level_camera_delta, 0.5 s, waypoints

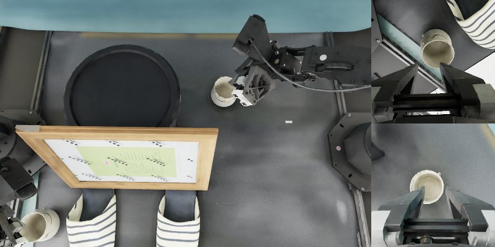R 116 567 291, -51 81 30, 51 0 86, 31. L -363 559 -43, -2 100 -4, 74 -2 -67, 32. Camera 681, -1 96 29, 100 1 0

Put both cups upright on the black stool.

R501510515498504489499 L489519506510496503499
